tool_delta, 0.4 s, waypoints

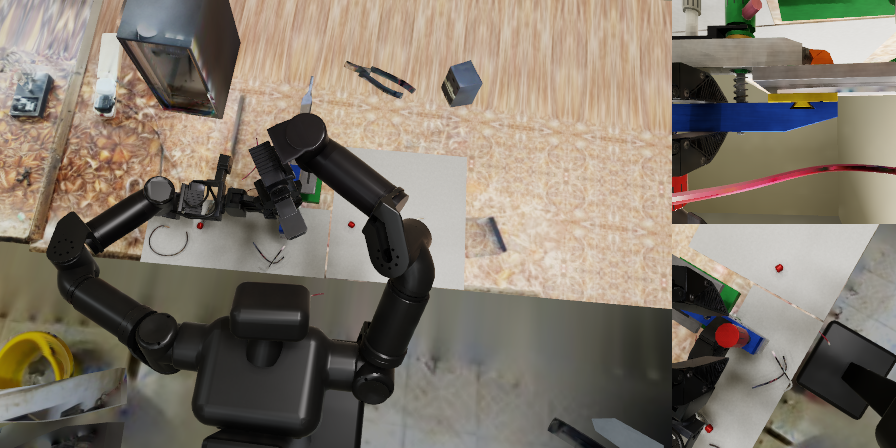R -123 1177 376, 0 100 0, -92 0 -40, 43. L -121 1299 420, 100 1 -9, 1 -100 -1, 26. Camera 1445, 0 96 28, 100 0 0

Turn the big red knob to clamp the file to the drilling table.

R501498514498499500501 L500500500500500500474
